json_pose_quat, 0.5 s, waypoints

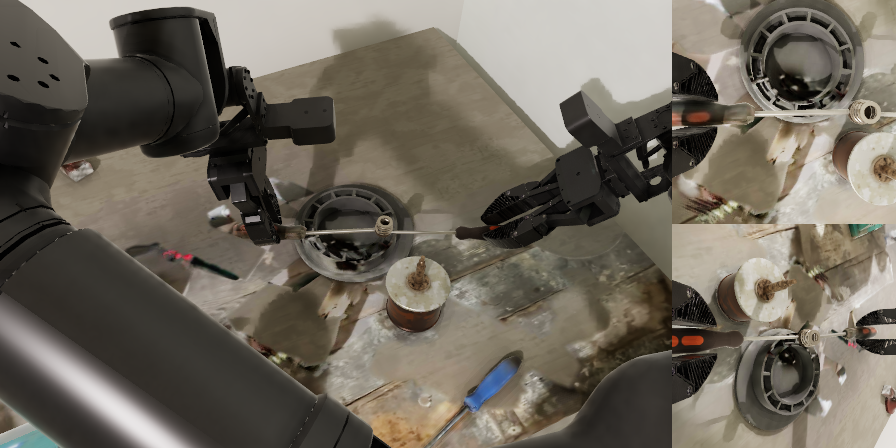R 427 -42 115, 17 71 -69, 97 -23 0, 23. L 486 254 113, -3 -20 -98, -98 19 0, 23. Camera -42 267 784, 61 -12 -79, -19 -98 0
{"right": {"position": [0.427, -0.042, 0.115], "rotation": [0.245, -0.719, -0.570, -0.312], "gripper": 0.023}, "left": {"position": [0.486, 0.254, 0.113], "rotation": [0.077, 0.634, -0.767, 0.066], "gripper": 0.023}}

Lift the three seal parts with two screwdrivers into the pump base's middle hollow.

{"right": {"position": [0.440, -0.036, 0.104], "rotation": [0.246, -0.718, -0.571, -0.312], "gripper": 0.000}, "left": {"position": [0.499, 0.259, 0.101], "rotation": [0.079, 0.633, -0.767, 0.066], "gripper": 0.000}}
